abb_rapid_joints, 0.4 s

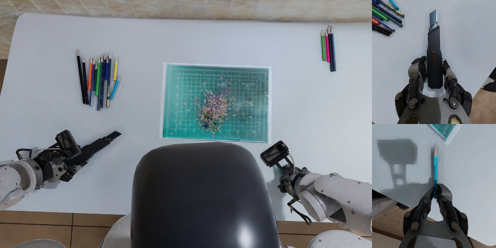R joints -24 -5 -27 -131 -30 26 30, 192 -269 26, 25 17 -95, 55 -83 0, 6. L joints 15 -8 40 -104 47 -10 12, 253 303 31, 34 -56 -75, -86 -51 0, 37. Camera 128 7 1313, 16 0 -99, -2 -100 0
T_ROB_R: MoveAbsJ [-24.4,-4.6,-27.3,-131.4,-29.9,26.2,29.7], vmax, fine, tool0;
T_ROB_R: g_MoveTo 5.9;
T_ROB_L: MoveAbsJ [14.6,-8.2,39.7,-104.5,46.9,-9.7,12.2], vmax, fine, tool0;
T_ROB_L: g_MoveTo 36.7;

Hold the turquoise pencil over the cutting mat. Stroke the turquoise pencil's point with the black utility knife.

T_ROB_R: MoveAbsJ [-25.4,-6.3,-27.9,-129.4,-29.6,26.5,27.9], vmax, fine, tool0;
T_ROB_R: g_MoveTo 0.0;
T_ROB_L: MoveAbsJ [16.6,-10.2,39.6,-102.2,46.7,-8.7,14.0], vmax, fine, tool0;
T_ROB_L: g_MoveTo 30.0;
